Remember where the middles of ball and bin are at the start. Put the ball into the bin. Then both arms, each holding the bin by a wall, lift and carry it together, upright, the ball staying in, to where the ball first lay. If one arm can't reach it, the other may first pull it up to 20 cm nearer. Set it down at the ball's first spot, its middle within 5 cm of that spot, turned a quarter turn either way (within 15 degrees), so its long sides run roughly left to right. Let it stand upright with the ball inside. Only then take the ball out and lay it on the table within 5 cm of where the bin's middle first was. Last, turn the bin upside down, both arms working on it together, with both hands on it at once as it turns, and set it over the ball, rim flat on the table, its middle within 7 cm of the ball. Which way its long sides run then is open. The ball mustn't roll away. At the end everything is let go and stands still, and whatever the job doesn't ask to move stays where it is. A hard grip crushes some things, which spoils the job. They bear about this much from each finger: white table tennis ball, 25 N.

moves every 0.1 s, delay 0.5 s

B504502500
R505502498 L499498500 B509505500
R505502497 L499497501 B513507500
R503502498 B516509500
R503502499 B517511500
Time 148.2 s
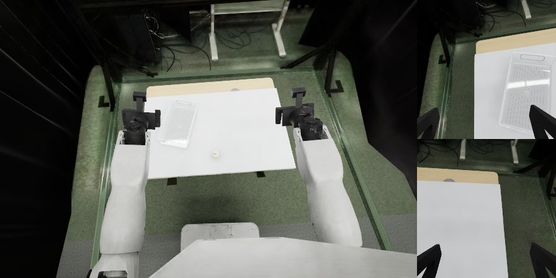C567 R578684361503562578599488505089e578653210 L433684357485562577598519504089e448652206 E500566

R503502499 B517511500
R502501499 B517511500
B517511501
B517511500
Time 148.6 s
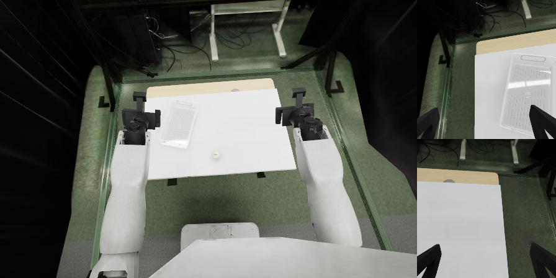C567 R582683365503562578599488505089e582652214 L437683361485562577598519504089e453651211 E500566

B517511500
B517511500
B518511500
B518511500
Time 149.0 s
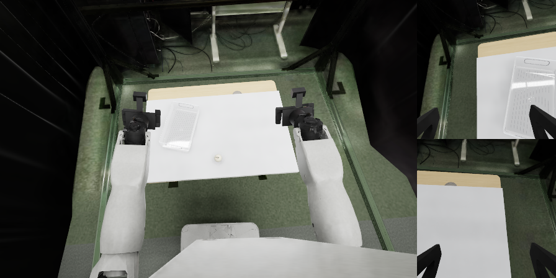C567 R579681361503562578599488505089e578649210 L433680358485562577598519504089e449649207 E500566

B518510500
B517510500
B517510501
B517511500
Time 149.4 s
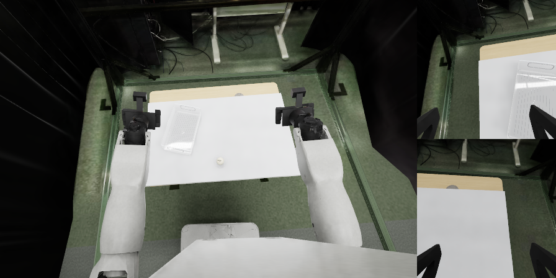C566 R578676366503562578599488505089e577645215 L432676362485562577598519504089e448644211 E500566

B517511500
B517511500
B517511500
B517511500
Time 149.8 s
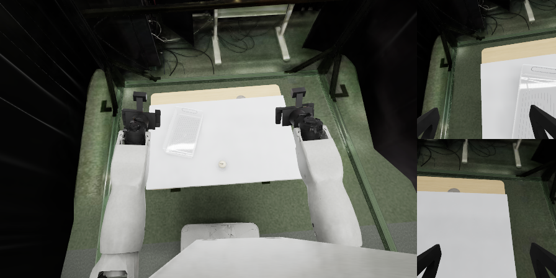C567 R577680362504562578599488505089e576648210 L431679358486562577598519504089e446648207 E500566

B517511500
B518511500
B518511500
B518511500
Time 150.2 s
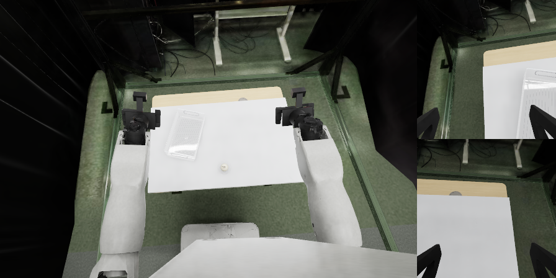C567 R579680361504562578599488505089e578648210 L433679358486562577598519503089e448648207 E500566

B517511501
B517511500
B517511500
B517510500
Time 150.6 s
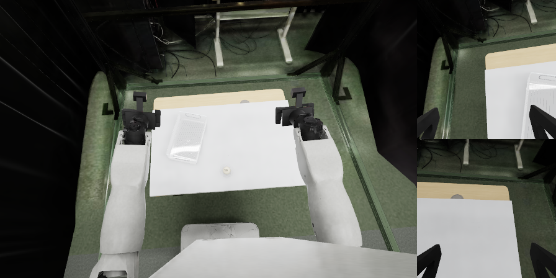C566 R580679363503562578599488506089e580647212 L435678359485562577598519504089e451647208 E500566

B517510500
B517510500
B517511500
B517511500
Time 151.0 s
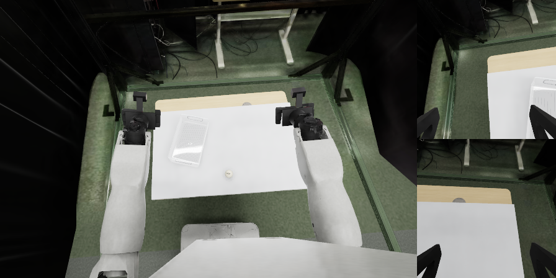C567 R578680361504562578599488504089e576649210 L432680358486562577598519503089e447648208 E500566

B518511501
B518511500
B518511500
B518511501
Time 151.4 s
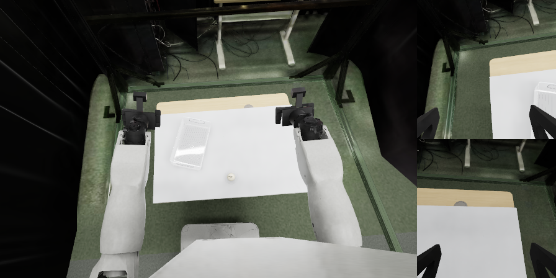C567 R578680362504562578599488505089e577648211 L432680358485562577598519504089e448648208 E500566

B517511500
B517511500
B517511500
B517511500
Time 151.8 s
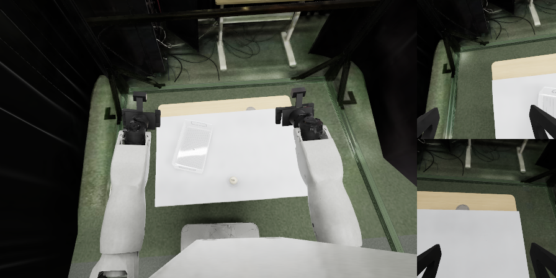C566 R584680364503562578599488505089e583648213 L438680360485562577598519504089e454648209 E500566

B517511500
B517511501
B517511501
B518511500
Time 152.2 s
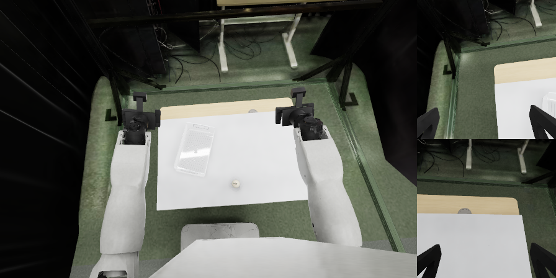C567 R578679362504562578599488505089e577648210 L433679358486562577598519503089e448647208 E500566

B518510500
B518510500
B517511500
B517511500
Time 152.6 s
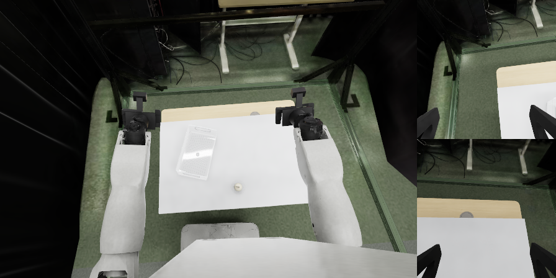C567 R576680361503562578599488505089e575648210 L430679357485562577598519504089e446648207 E500566

B517511500
B517511500
B517511501
B517511500
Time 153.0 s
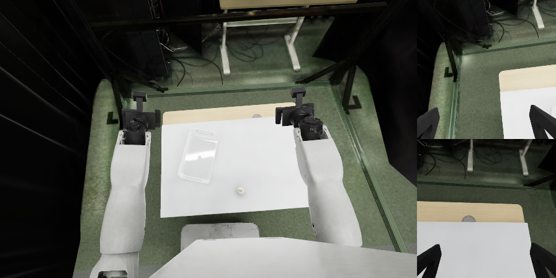C567 R582681364503562578599488505089e582649213 L437681360485562577598519504089e453649209 E500566

B517511500
B518511500
B518511500
B518511501
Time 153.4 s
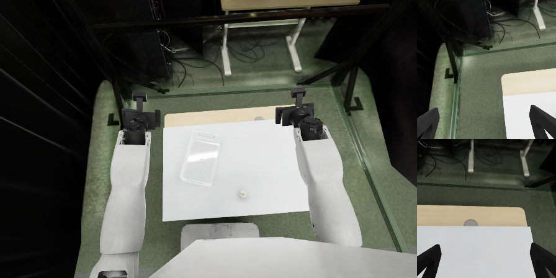C567 R577676364501562578599488508089e580645213 L431676356483562577598519506089e451644206 E500566

B518511501
B517510500
B517510500
B517510500
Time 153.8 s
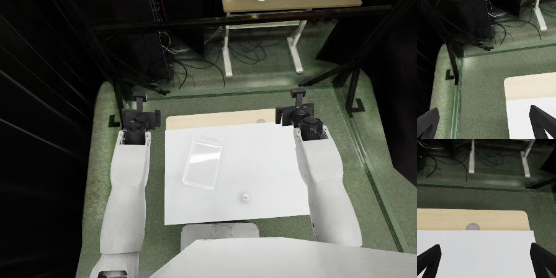C567 R579680361504562578599488505089e578649210 L434680357486562577598519503089e449648207 E500566

B517511500
B513509500
B509506500
B505503500
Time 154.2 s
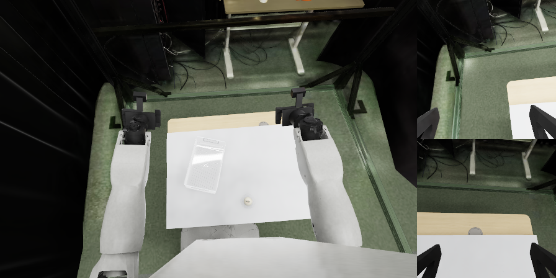C567 R579683356503562578599488505089e579651205 L434682352485562577598519504089e450651202 E500566

hold
hold
hold
hold
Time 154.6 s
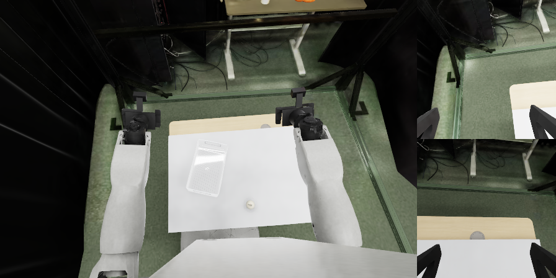C567 R578683361503562578599488505089e578651209 L432682356485562577598519504089e449651206 E500566

R497507489500499500475 L506505492500501500460
R493513477499499500475 L511509484499502500460
R491521467497497500487 L514513477498506501465
R491524463496495500500 L517515475497509502485
R491521466496494499500 L515513476497510503500
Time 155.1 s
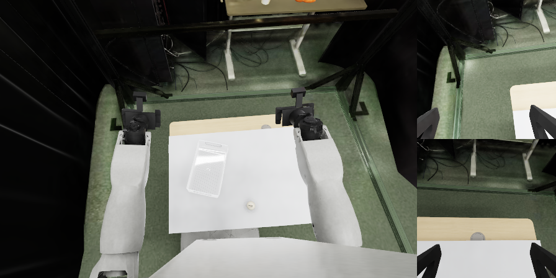C567 R578683360503562578599488505089e578651208 L432682356485562577598519504089e449651205 E500566

R492519467496494499500 L511512477496510504500
R493519468496494499500 L512511478496512504500
R493518468496494499500 L512511478496512504500
R491519467495493499500 L512512477496512503500
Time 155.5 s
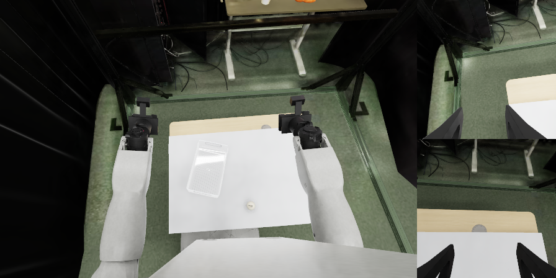C567 R576687352502564577599489507062e578650202 L437685351489563577598519499040e448650201 E500566

R491520466495493499500 L512512477496512503500
R492519468496493499500 L513512478497512503500
R493519468496493499500 L512511478497512504500
R492519467496493499500 L513512477496513504500
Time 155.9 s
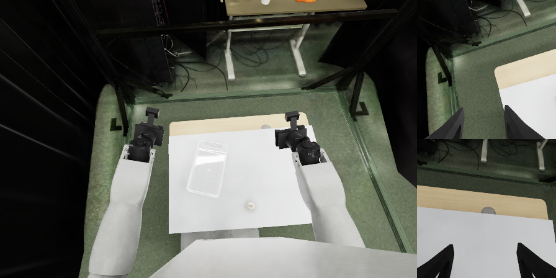C567 R573695340496568573598489516063e582649192 L443690342498567574596522483039e440648194 E500566

R492518468496493499500 L513511478496512503500
R491519468496493499500 L512510479496512503500
R492519467495493499500 L513511479497512503500
R492518468495493499500 L513511479497512503500
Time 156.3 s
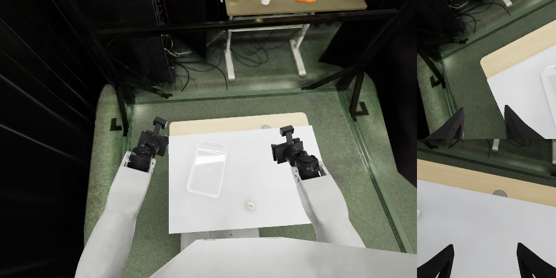C567 R569702328490572568596489526063e588646184 L449694334507571570591524466039e431645189 E500566

R492518468496493499500 L512512478496512504500
R492519468496493500500 L513511478496513504500
R492519467495493500500 L513509480497512503500
R493519467495493499500 L512509481497512503500
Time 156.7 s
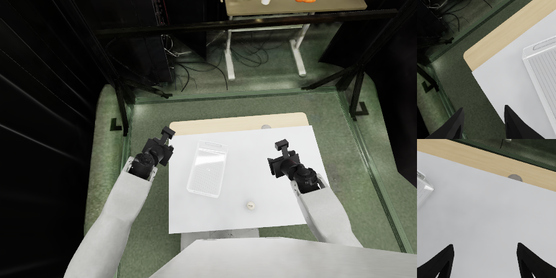C567 R566709315484576563593490535063e593643177 L455698326516575564583524450039e422642187 E500566

R493520467496493499500 L513510480497512503500
R492520467496493499500 L514510479496512503500e489494503
R492520466495493499500 L512508482497512503500
R492519467495493499500 L514508482497512502500
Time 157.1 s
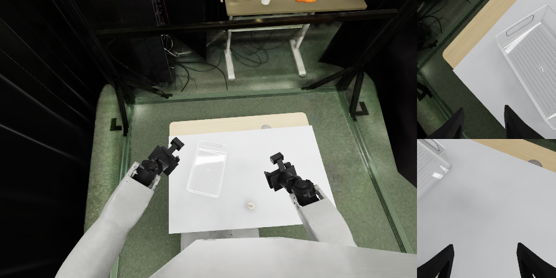C567 R562716304479579557589492544063e597640172 L462704317523580556573524435039e415638186 E500566

R493518469496494499500 L514509482497512502500
R493520468496494499500 L512510482497512503500
R492521467495493500500 L513509482497513503500
R492520469495493500500 L512508484497512503500
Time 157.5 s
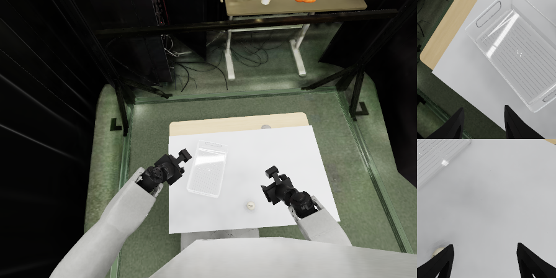C567 R559723291475583550585494553063e601637167 L468708308528584546560522423039e409636186 E500566

R494521479497494499500 L511508485498510503500
R495522488498496499500 L511507487499508502500
R494521493498497500500 L511507486498507501500
R495516498499497500500 L509507488498506501500
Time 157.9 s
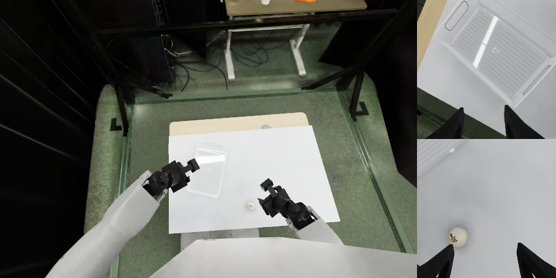C567 R555731277470586542579497562063e604634165 L476712298534587535543518412039e405634189 E500566

R496511501 L505505494499504501500
R498509502 L503503497
R498508503 L503502497
R497508502 L504502495
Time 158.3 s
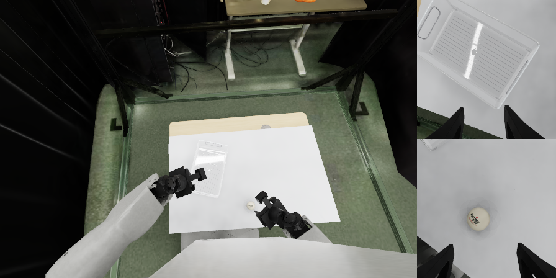C567 R553739269469588536575500566063e605633164 L481715293535589529533517407039e403633191 E500566

R496507503 L504503495500501500500
R496507504 L503503495
R496507503499500500500 L505503495
R497505503 L504502496
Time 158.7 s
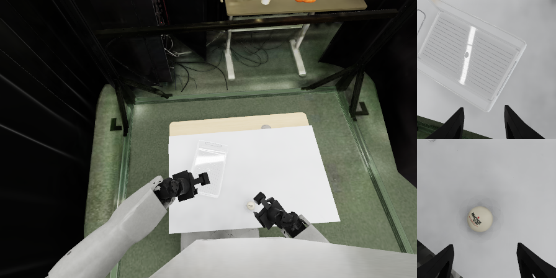C567 R553743269469588535573499568063e605635167 L483717290536590525529515405039e403633192 E500566

R498502502 L502502496
L501501498
hold
hold
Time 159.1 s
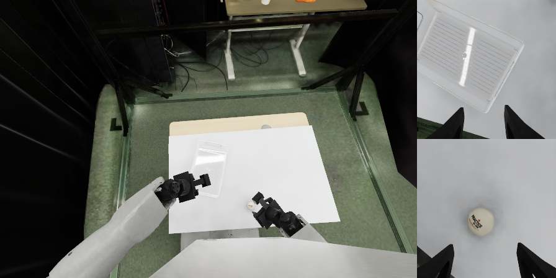C567 R552746269468588534573500568063e603636168 L484717289536590525528516405039e403633192 E500566

hold
R496510500
R492519501
R490522504
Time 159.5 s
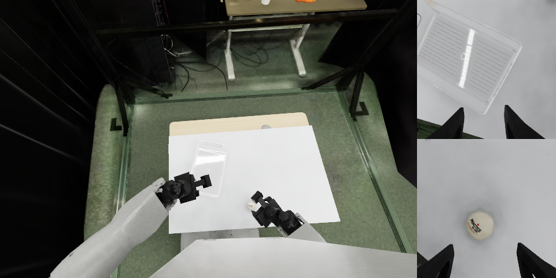C567 R551747270468588534573500568063e602637169 L484717288536590525528516405039e404633192 E500566

R491517508
R494513509
R496511507
R497509505
R497508504
R497507504
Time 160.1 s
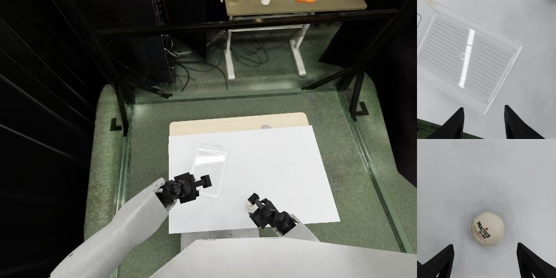C567 R548755270468589533573501568063e599639172 L484718288536590525528516405039e404633191 E500566

R497507504
R497506505
R498505504
R499503503501500500495
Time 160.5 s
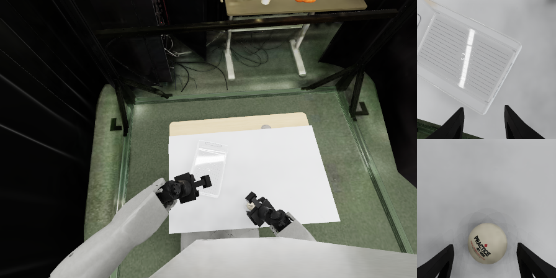C567 R547758271468589533573501568063e596641175 L484718288536590525528516405039e404633191 E500566

R500501502501500500495
R500500501500500500495
R499500501500500500495
R499500501500500500495
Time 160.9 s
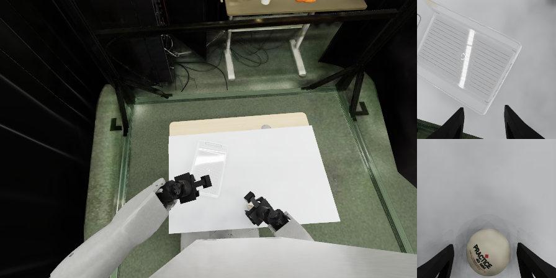C567 R546761272468589533573501568063e595642177 L484718288536590525528516405039e404633191 E500566

R500499502500500500495
R500500501500500500495
R500500501500500500495
R500500500500500500495
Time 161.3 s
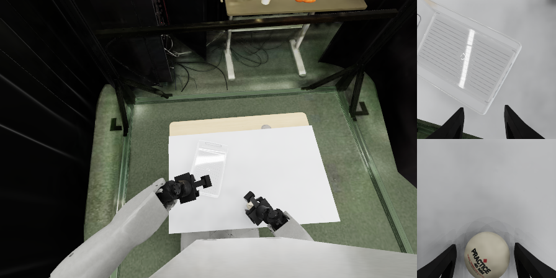C567 R546761272468589534573500568056e594643177 L484718288536590525528516405039e404633191 E500566

R500500500500500500495
R500500500500500500495
R501500500500500500495
R500500500500500500495
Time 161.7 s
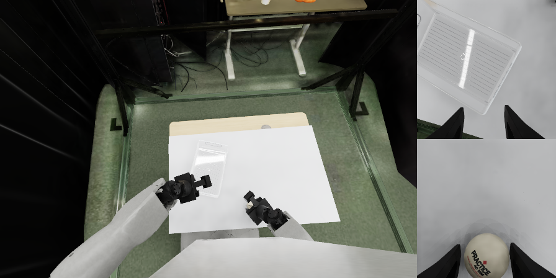C567 R546761273468589534573500568047e594643177 L484718288536590525528516405039e404633191 E500566

R500500500500500500495
R500500500
hold
R501501500500500500507
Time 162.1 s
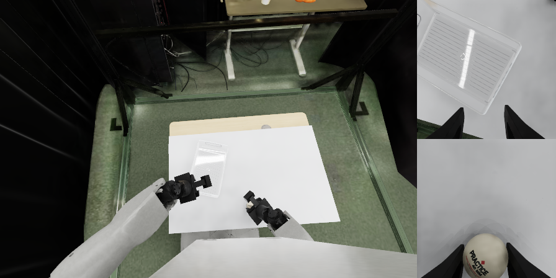C567 R546761273468589534573500568040e594643177 L484718288536590525528516405039e404633191 E500566

hold
hold
hold
R497487503
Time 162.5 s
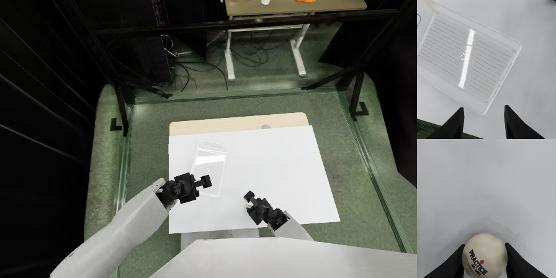C567 R546761273468589534573500568039e594643177 L484718288536590525528516405039e404633191 E500566

R495474506
R489458513501497500500
R487452514500494499500
R485453521499489497500
R480456527499487497500
R476469533499488498500
R480478540501490498500
R482485538501491497500
